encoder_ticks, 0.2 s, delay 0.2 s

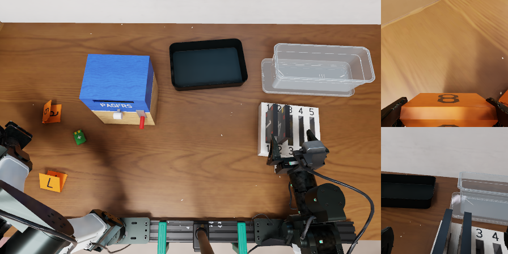R joints 6 1 1 -5 -1 -3, 243 -227 181, 99 10 -8, 10 -99 6, 91. L joints 50 89 42 6 -1 -2, 254 575 111, 46 62 -64, 80 -60 1, 66. Camera 62 33 786, 32 0 -95, 1 -100 0
2116,2064,2060,1995,2037,2013,91,2617,3059,2523,2120,2038,2025,66

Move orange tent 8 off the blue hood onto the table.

2116,2064,2060,1995,2037,2013,91,2660,3142,2499,2215,2047,2034,61
